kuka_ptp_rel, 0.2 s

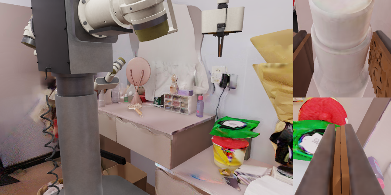R joints 26 34 -108 -72 -101 35, 435 -380 345, 9 2 -100, -34 94 -1, 0. L joints 25 61 -105 150 -133 43, 396 415 108, 26 81 -52, 95 -30 1, 33. Camera -362 -719 322, 72 67 -19, 68 -73 0

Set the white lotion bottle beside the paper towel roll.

L: PTP_REL {A1 0.06, A2 -0.17, A3 -0.09, A4 0.09, A5 0.05, A6 0.09}
L: GRIP(44.0)
